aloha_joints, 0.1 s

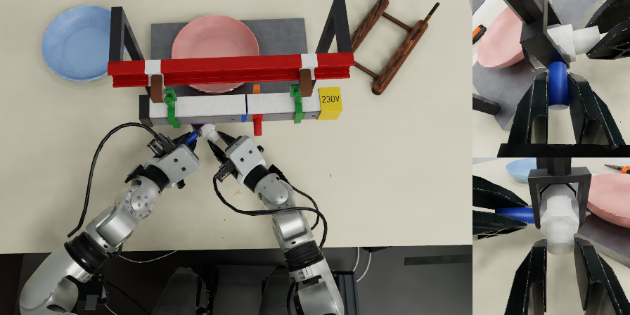R joints -36 -8 16 16 11 17 21, 394 24 71, 70 69 -18, 71 -71 1, 20. L joints -43 51 -44 -7 -26 23 1, 390 75 80, 80 -48 -37, -60 -62 -50, 14. Camera 136 -21 830, 28 1 -96, 2 -100 0
[-0.744, 0.884, -0.768, -0.125, -0.460, 0.400, 0.022, 0.15, -0.621, -0.141, 0.278, 0.287, 0.198, 0.293, 0.370, 0.21]

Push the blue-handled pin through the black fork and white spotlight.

[-0.761, 0.863, -0.754, -0.141, -0.455, 0.361, 0.021, 0.00, -0.618, -0.131, 0.286, 0.284, 0.209, 0.302, 0.387, 0.00]
